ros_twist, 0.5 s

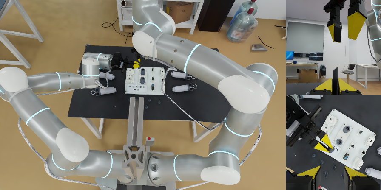R 547 29 332, 0 0 -100, 50 -86 0, 33. L 567 57 245, -17 -98 14, -99 17 0, 6. Camera -95 20 1034, 49 0 -87, 4 -100 3

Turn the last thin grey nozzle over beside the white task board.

right_twist: {linear: {x: 0.001, y: 0.000, z: -0.002}, angular: {x: 0.00, y: 0.00, z: 0.00}}
right_gripper: {position: 0.034}
left_twist: {linear: {x: 0.000, y: -0.001, z: 0.001}, angular: {x: -0.01, y: 0.01, z: -0.01}}
left_gripper: {position: 0.000}
